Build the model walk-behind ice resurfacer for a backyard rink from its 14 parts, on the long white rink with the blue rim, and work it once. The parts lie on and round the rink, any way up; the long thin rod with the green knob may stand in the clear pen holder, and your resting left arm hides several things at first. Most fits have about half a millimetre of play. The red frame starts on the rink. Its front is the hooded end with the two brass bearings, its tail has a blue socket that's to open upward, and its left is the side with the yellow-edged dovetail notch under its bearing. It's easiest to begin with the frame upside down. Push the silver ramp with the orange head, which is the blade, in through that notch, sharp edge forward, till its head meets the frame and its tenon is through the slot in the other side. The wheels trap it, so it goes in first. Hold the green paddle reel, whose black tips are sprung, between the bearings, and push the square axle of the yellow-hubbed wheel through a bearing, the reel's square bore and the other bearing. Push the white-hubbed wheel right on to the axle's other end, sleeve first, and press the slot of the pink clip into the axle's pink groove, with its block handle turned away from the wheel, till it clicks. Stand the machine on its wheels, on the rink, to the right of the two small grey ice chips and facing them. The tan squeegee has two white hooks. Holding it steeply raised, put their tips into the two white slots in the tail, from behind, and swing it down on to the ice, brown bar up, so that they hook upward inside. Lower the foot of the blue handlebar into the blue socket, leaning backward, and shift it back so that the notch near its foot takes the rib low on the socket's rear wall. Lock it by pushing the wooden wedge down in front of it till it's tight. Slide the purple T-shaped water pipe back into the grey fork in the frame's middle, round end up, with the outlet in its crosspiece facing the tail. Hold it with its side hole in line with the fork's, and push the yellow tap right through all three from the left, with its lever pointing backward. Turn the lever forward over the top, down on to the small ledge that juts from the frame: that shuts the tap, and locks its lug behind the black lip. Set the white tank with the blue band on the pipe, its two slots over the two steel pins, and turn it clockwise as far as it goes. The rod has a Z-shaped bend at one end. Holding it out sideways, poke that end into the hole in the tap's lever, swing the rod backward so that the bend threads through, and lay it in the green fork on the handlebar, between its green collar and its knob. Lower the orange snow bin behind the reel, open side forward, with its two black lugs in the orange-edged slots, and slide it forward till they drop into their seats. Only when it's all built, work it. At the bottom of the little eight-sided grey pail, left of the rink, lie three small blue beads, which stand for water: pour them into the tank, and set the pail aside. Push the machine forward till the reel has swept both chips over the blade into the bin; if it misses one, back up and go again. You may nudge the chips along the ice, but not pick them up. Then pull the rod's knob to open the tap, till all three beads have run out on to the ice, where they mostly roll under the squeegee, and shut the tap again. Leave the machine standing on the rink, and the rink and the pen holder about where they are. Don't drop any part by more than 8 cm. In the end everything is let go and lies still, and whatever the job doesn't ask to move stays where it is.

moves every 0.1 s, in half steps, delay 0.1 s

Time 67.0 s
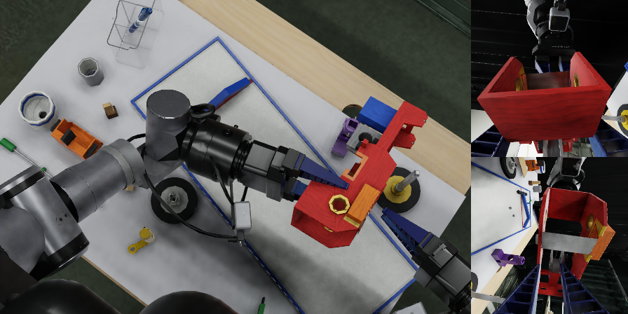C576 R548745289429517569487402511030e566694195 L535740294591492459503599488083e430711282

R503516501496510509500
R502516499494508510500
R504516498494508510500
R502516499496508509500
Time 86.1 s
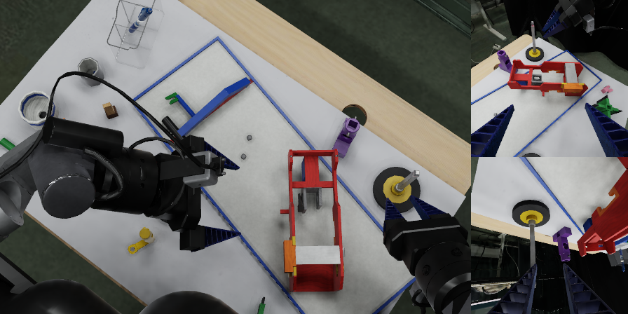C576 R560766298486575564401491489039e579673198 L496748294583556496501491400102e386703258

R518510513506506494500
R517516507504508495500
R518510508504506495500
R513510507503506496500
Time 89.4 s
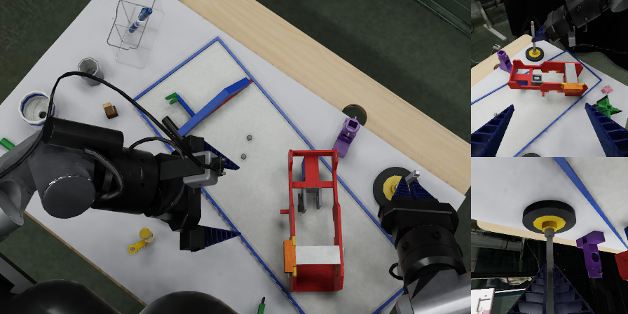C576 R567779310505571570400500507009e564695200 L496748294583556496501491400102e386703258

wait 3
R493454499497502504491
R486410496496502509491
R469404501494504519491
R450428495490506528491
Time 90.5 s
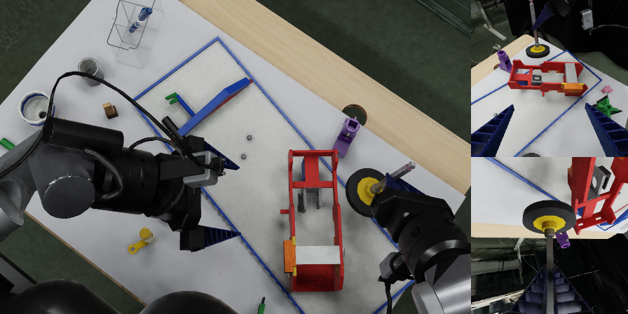C576 R553758306486578561405471515009e575682198 L496748294583556496501491400102e386703258

R451470485493500533491e506492490
R452470487494502535491
R455474488498502535491
R457478487501500536491
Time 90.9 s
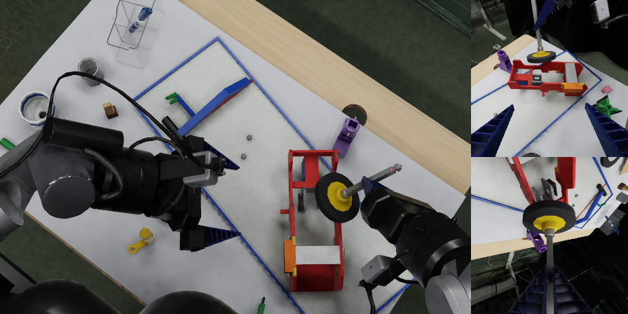C576 R542751303466575557416448517009e576680197 L496748294583556496501491400102e386703258

R458486486501502536491
R460488489503504535491
R456490490508502536491
R458494489508502536491
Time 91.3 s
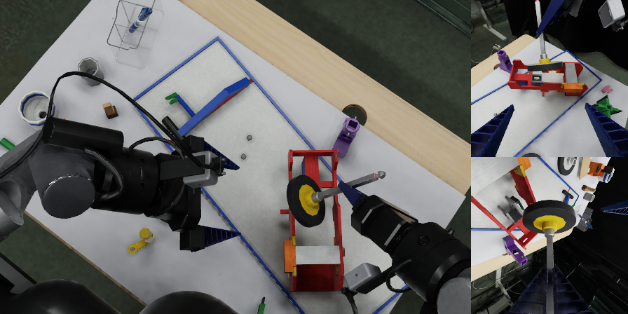C576 R532748301447562559433428516009e574684193 L496748294583556496501491400102e386703258

R479502491502504521491
R483500493505504518491
R477496494509504520491
R474504489505504522491
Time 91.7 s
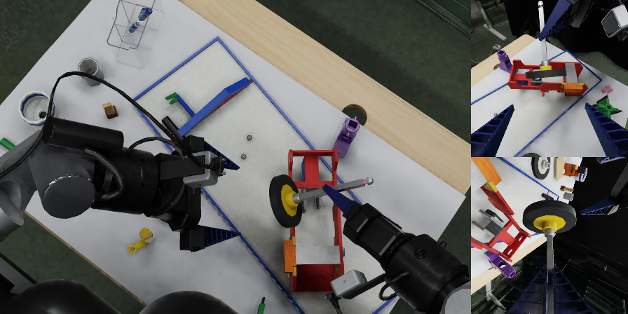C576 R526747299438548562447416513009e569691189 L496748294583556496501491400102e386703258

R488500495504502512491
R491502496503502510491
R487500498506502511491
R486504494504502512491
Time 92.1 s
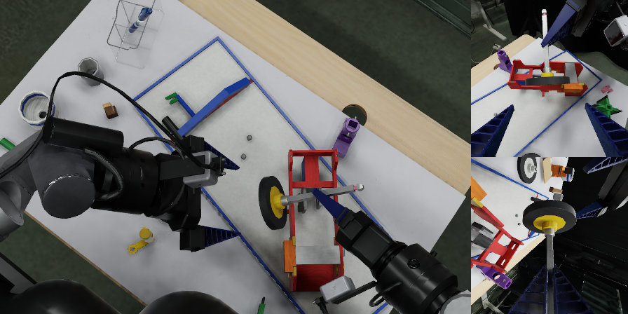C576 R522747298435540565455411510009e564697187 L496748294583556496501491400102e386703258

R489500497504504512491
R489500497504504512491
R488502495504502512491
R494502497504502507491
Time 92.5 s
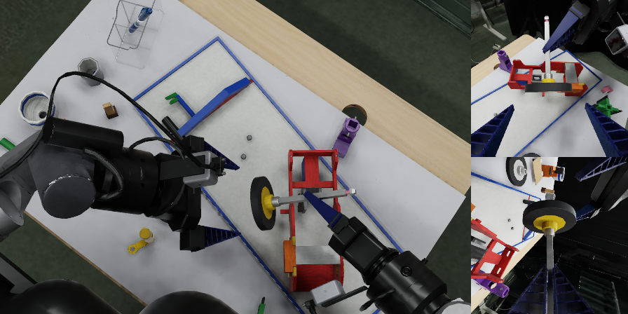C576 R519747297433532567463407508009e560700185 L496748294583556496501491400102e386703258

hold
hold
hold
hold
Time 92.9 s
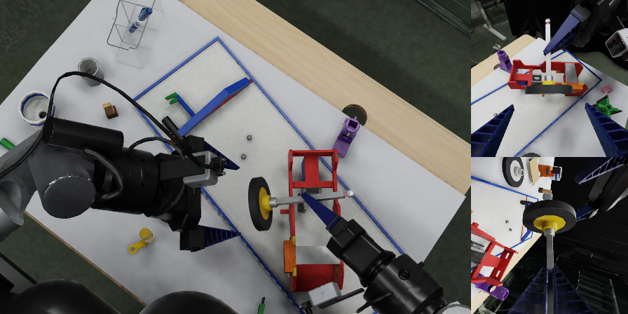C576 R519748297433530568465407507009e558702185 L496748294583556496501491400102e387703258

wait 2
L516512500
L528522501498502501500
L525520500
L519516501
L520514499
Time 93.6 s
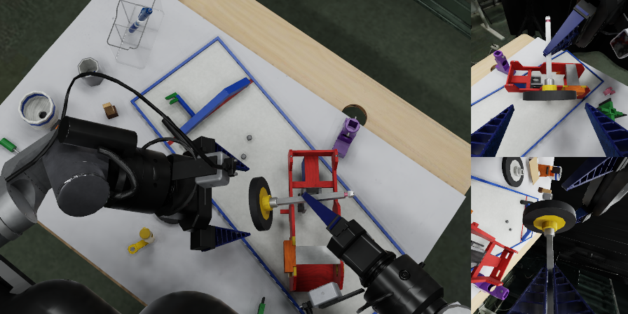C576 R519748297433530568465407507009e558702185 L500751294583556495501491400102e390706259

L518510500
L513508500
L512508501
L511508499
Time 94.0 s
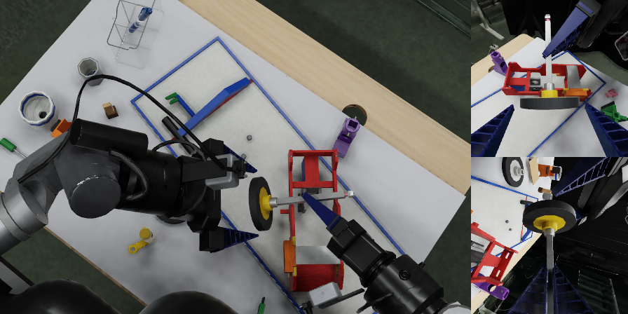C576 R519748297433530568465407507009e558702185 L503753294583556495500491400102e393707260

L511508499
L509506500
L509506500
L505504502500500500460
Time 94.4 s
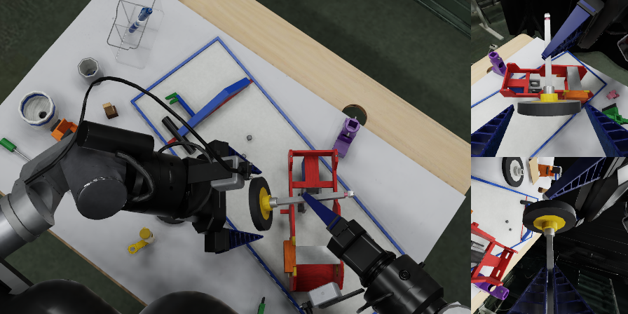C576 R519748297433530568465407507009e558702185 L505754294583556495500491400102e394708260

L503502501500500500460
L501500502500500500460
L501500502500500500460
L501500502500500500460
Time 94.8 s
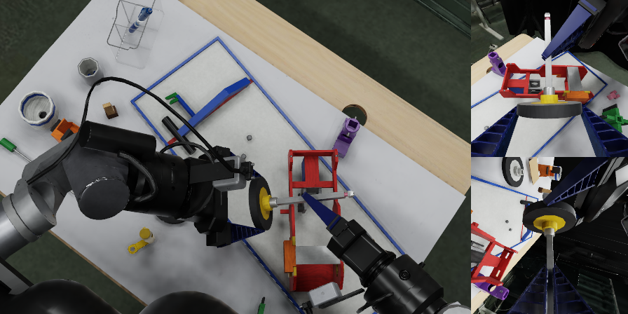C576 R519748297433530568465407507009e558702185 L505754294583556495500491400084e395708260

L500500500500500500460
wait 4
R500500500500500500516
R500500500500500500516
R500500500500500500512
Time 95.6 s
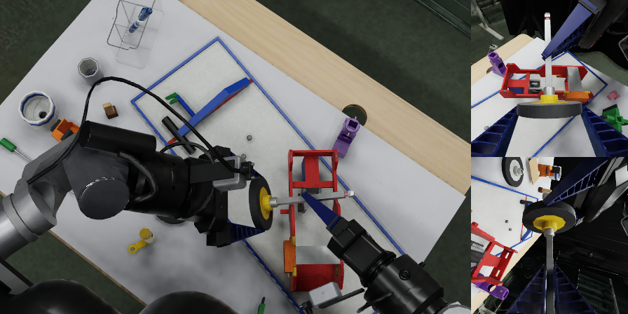C576 R519747297433530568465407507017e558702185 L505754294583556495500491400084e395708260

hold
hold
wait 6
R518496474494500501500
R535490452490500503500
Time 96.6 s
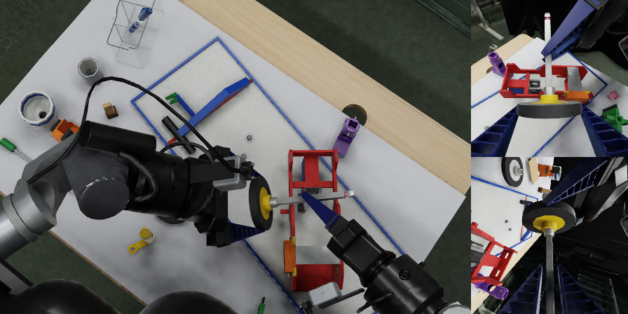C576 R519747296433530568465406508024e558701184 L505754294583556495500491400084e395708260

R542490451492502502500
R517506459481504508500
R500522462469506514500
R492530464466506513500
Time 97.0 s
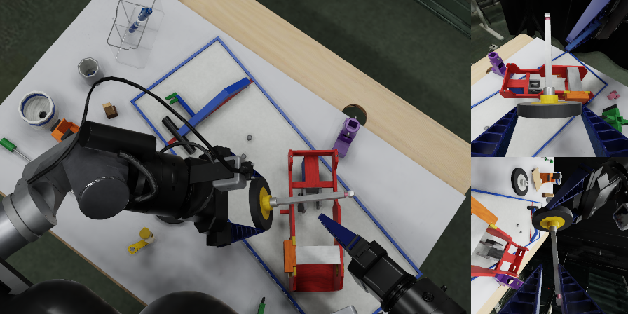C576 R524747287433535565471406520024e563696177 L505754294583556495500491400084e395708260

R493530465468506512500
R491528466468506512500
R491530466466506513500
R492528468466504513500
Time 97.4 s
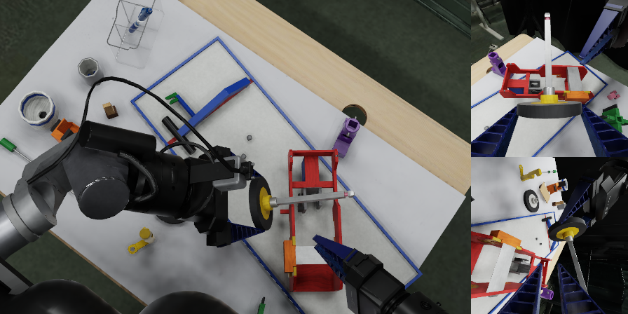C576 R522754279431543559484412545024e566692175 L505754294583556495500491400084e394708260

R494528467468504512500
R495526469472504511500 L482508478496500502490
R496526471473504510500 L463514456496500505490
R497520477477504508500 L459514449496502505490
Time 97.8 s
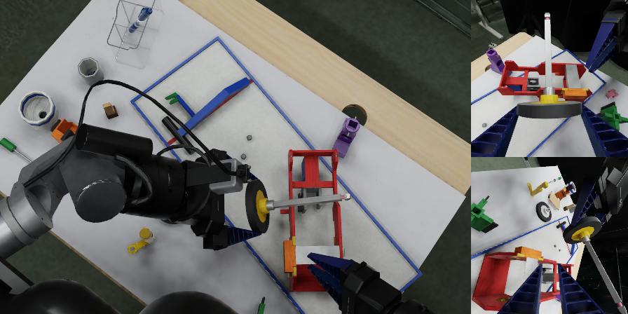C576 R521759272429548551494424564024e569689176 L502755291582557495501489401084e393707258

R498520476479504507500 L458514452497502506490
R498522474478504510500 L456520451495502507490
R497520477478502510500 L459520454495502507490
R498520479477504508500e511490517 L459524456495502507490
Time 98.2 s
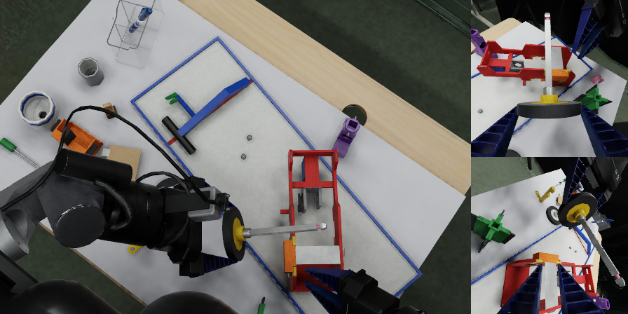C576 R520763267427551545502435576024e571688178 L493759281579561492500486401084e386703251

R495520478476504510500 L455530458494502510490
R499522478477504508500 L456530460492502511490
R498520479477504508500 L458534464490504512490
R496520475478504510500 L455540463490504515490
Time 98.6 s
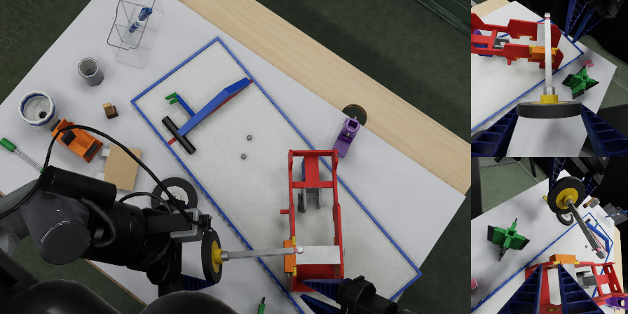C576 R519767262424553538508450586024e572687180 L485765273574566487500482402084e382699247

R497520477480504509500 L457540466491502514490
R497520477478504510500 L460546472491504516490e491494514
R494520476474504511500 L459554479488506520490e499502528
R498520479477504508500 L467546486489504517490
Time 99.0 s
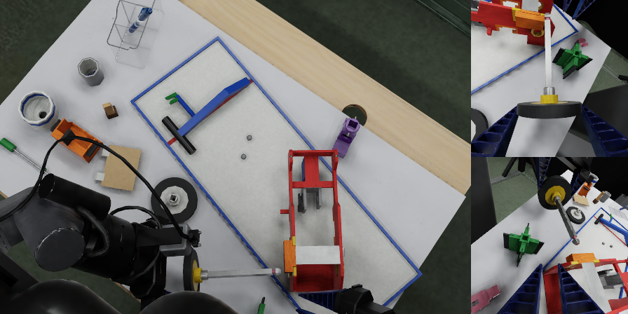C576 R517771257421553531515466593024e571688183 L476774267566573480500474403084e380698248

R500518482480504506500 L498534505492502511490
R498516483481504508500 L522526520495502507490
R496514484483502507500 L531520524497502506490
R499512489487502505500 L522518516497502506490
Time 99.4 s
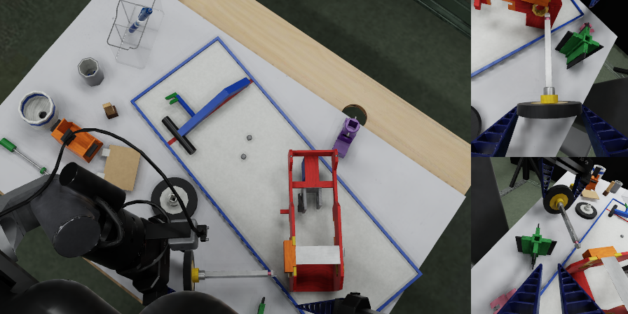C576 R516775253419552526519481596024e571689185 L476781268559577475500469405084e384702254

R501508493493502504500 L517512511
R502508490491502505500 L507506505
R498510488488502504500
R499510489488502504500
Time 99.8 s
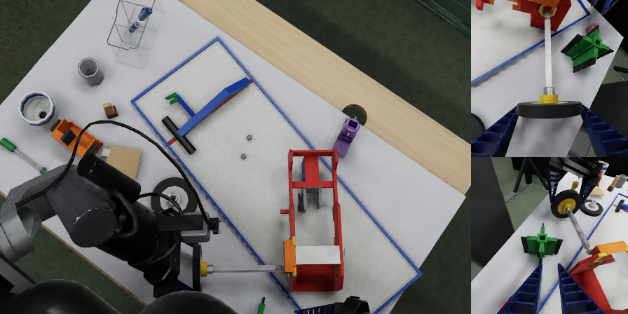C576 R516776250417551523521489597024e570690187 L478783270558577474501468405084e388704257

R500508491490502503500
R501508493490502503500
R498508492491502505500
R501508493492502502500
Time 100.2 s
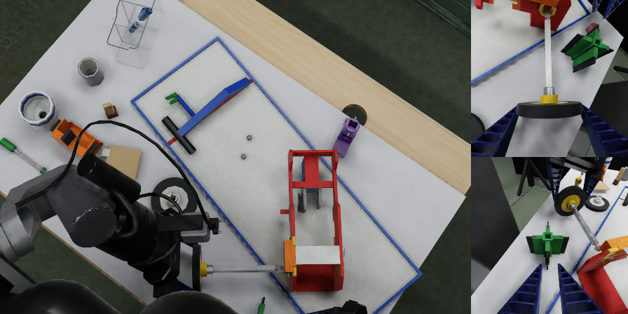C576 R515778248416550521522497597024e569691188 L478783270558577474501468405084e388704257

R502506495
hold
hold
hold
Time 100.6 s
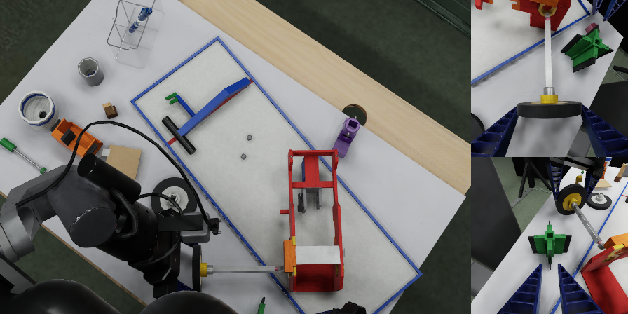C576 R515779248416550520523500597024e569691189 L478783270558577474500468405084e388704257

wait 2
R495504503
R488508504
R484510504
R483512502
R483512502
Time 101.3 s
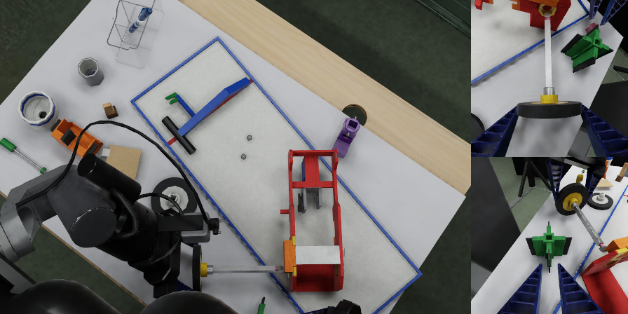C576 R513780249416550520523500597024e568692190 L478783270558577474500468405084e388704257

R488508499
R489508501
R485510501
R482510500
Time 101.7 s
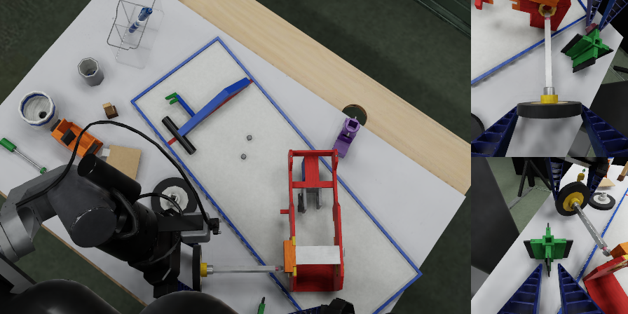C576 R510782249416550520523500597024e567694191 L478783270558577474500468405084e388704257

R486510499
R487508500
R487508500
R487508500
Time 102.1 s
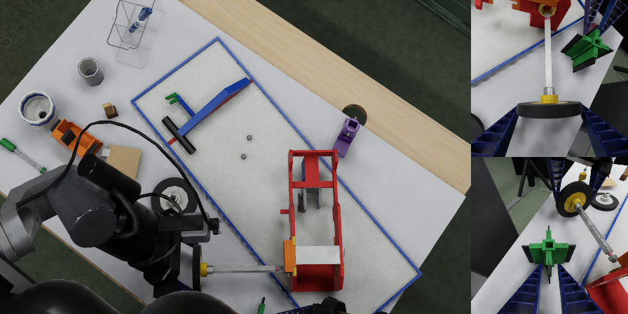C576 R507783250416550520523500597024e565695191 L478783270558577474500468405084e388704257

R488508499
R495506498499500503476
R499502498499500503476
R500500500500500500489
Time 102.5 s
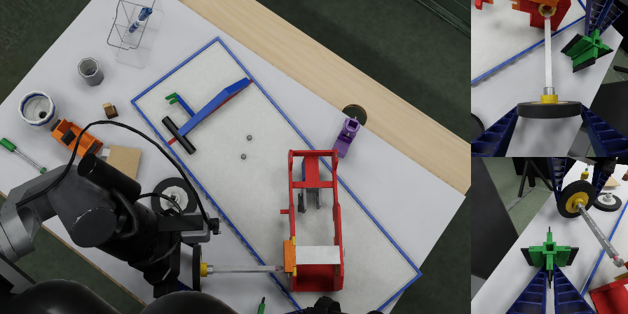C576 R506785250415550519522500597009e564696192 L478783270558577474500468405084e388704257

R498500501500500500493
R500500500500500500493
R500500500500500500493
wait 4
R495460491496504505493
R493422483493508508493
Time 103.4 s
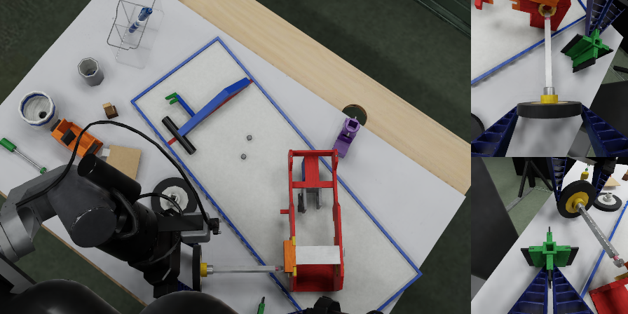C576 R506783250415549519523501597008e565696191 L478783270558577474500468405084e388704257

R486442469487514514493
R477478460479520520493
R484496461476524522493
R493498470477524521493
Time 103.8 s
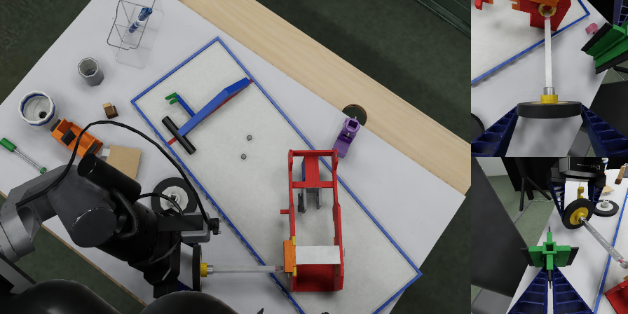C576 R503774244413543524533516593008e568691183 L478783270558577474500468405084e388704257

R501500477476524519493
R504500482476524519493
R507500487476522519493
R509500491477522521493
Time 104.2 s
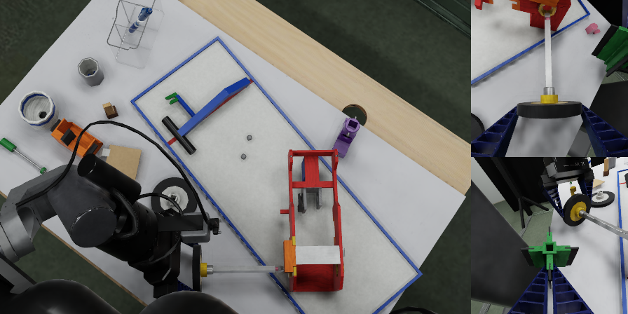C576 R503774239412535532545537582008e566693178 L478783270558577474500468405084e388704257

R512500496477524521493
R513502495475524520493
R514500497476524519493
R513498500477524521493
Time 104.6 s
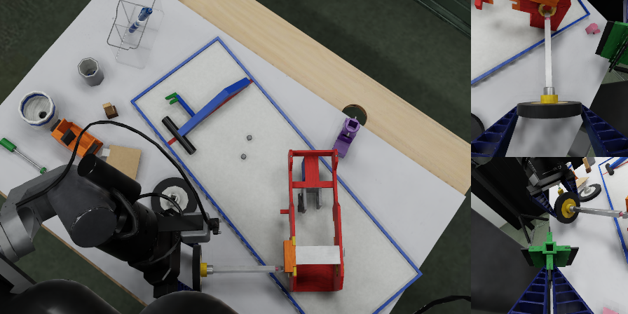C576 R505774238414528542550557565008e564695176 L478783270558577474500468405084e388704257

R512500498477524521493
R515500499477522521493
R515500499477522521493
R516500500476524519493
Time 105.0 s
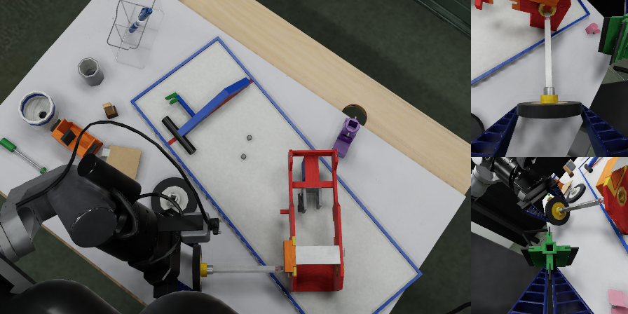C576 R508774238418523552549575545008e562696173 L478783270558577474500468405084e388704257

R515500499476524519493
R518500500478524518493
R519502501476524519493
R518502500476524519493
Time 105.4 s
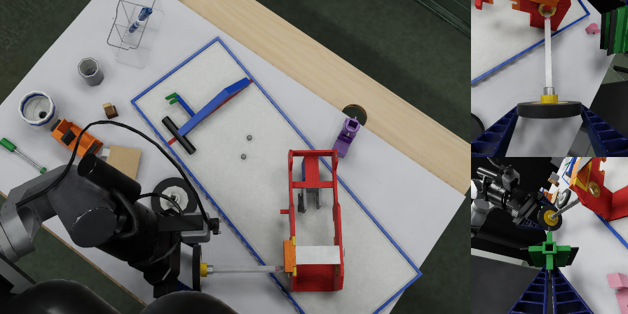C576 R511774239424521562543587523008e560697171 L478783270558577474500468405084e388704257

R520502503478524518493
R521500505477522521493
R523500508477522521493
R525502509476524519493
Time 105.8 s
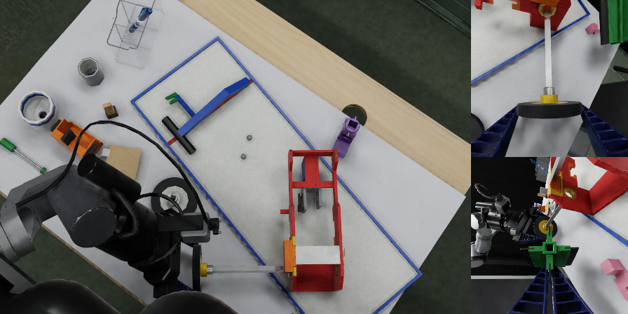C576 R516774240432521570531595501008e560697168 L478783270558577474500468405084e388704257

R528502514476524519493
R532498522478524518493
R538500529478522518493
R539500531478520518493
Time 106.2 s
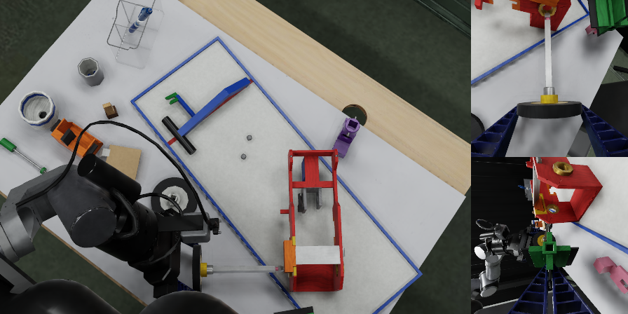C576 R522774243441525577514597479008e560695166 L478783270558577474500468405084e388704257

R528500523488514511493
R514504522496508505493
R511508526496506505493
R513506529496504505493
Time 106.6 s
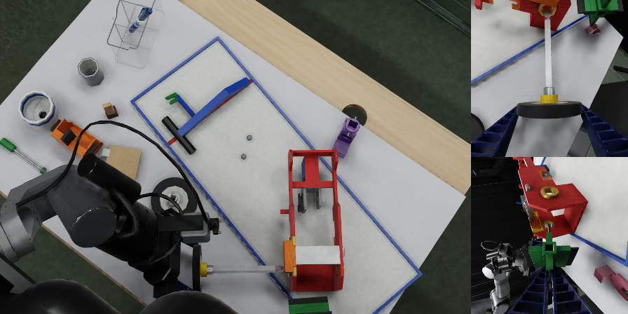C576 R527775248446528580505595470008e561695168 L478783270558577474500468405084e388704257

R511506521496504502493
R507506517496504502493
R506506515
R507504517499504503493
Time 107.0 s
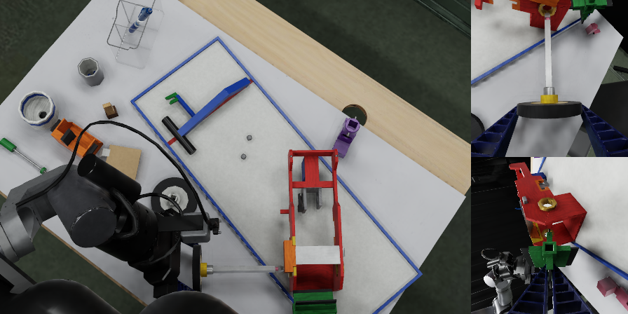C576 R528776252447529580502594467008e561696171 L478783270558577474500468405084e388704257

R508504514
R508502514498502501493
R507500512
R503500505
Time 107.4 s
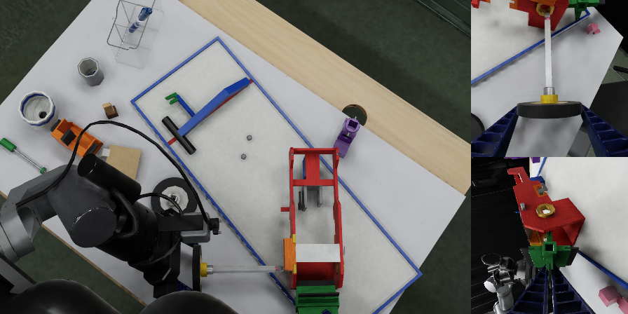C576 R530777255448529580501594466008e561697173 L478783270558577474500468405084e388704257

hold
hold
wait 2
R499500507499502503493
R499500514499504503493
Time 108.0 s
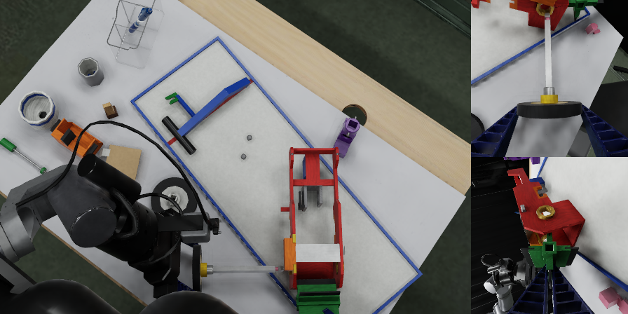C576 R530777256449530581500594466008e560698173 L478783270558577474500468405084e388704257

R499506523
R500512530
R502516533
R502518529
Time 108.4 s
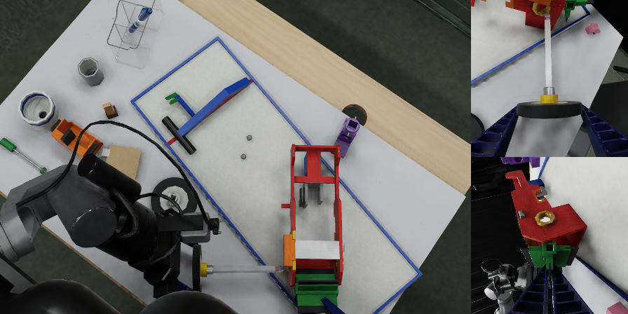C576 R529779261450529581499594466008e559699177 L478783270558577474500468405084e388704257

R502510517
R503504514
R500502518
R499500519
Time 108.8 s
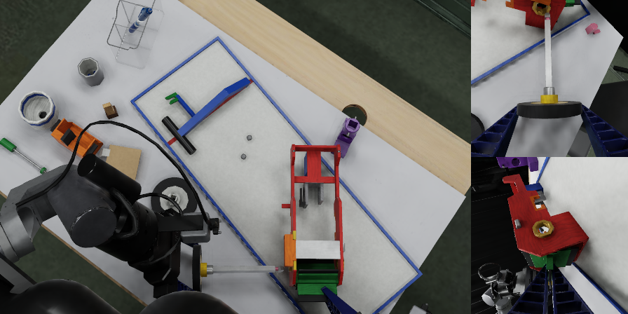C576 R530781265450529581499594466008e557702181 L478783270558577474500468405084e388704257

R500502509
R500504509
R499502512
R499500514
